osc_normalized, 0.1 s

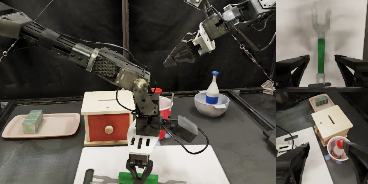R 72 -85 259, 32 78 -54, 92 -38 -1, 62. L -76 8 38, -1 -3 -100, -97 22 0, 57. Camera -585 74 441, 92 -11 -37, -12 -99 0

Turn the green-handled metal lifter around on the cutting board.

[0.000, 0.000, 0.000, 0.000, 0.000, 0.000, -1.00, 0.000, -0.001, 0.002, -0.003, 0.000, 0.010, -0.68]
